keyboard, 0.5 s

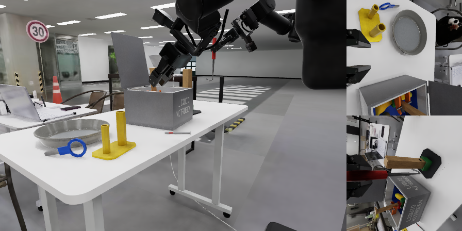R 202 -86 1057, -77 63 -1, 0 -1 -100, 18. L -47 40 644, -56 75 36, 54 0 84, 33. Camera 240, 0 23 97, 100 0 0

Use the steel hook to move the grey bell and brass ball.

R> d72 f3 w59 e1 x14
